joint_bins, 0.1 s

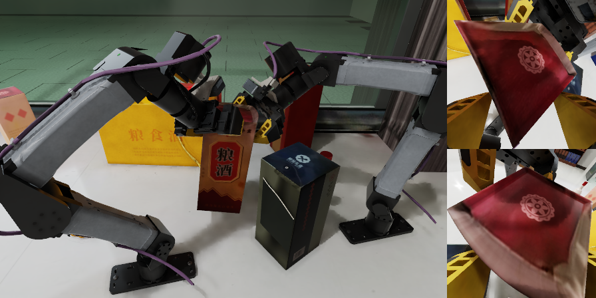R joints 52 81 81 -41 -43 -45, 141 53 302, -20 85 -48, 92 34 21, 88. L joints -63 51 81 -75 -2 -28, 97 129 322, 35 -61 -71, -63 -71 30, 89. Camera -433 238 619, 82 -19 -54, -22 -97 0

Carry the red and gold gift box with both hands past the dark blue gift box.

132 137 129 136 126 127 241 128 116 118 125 123 123 242
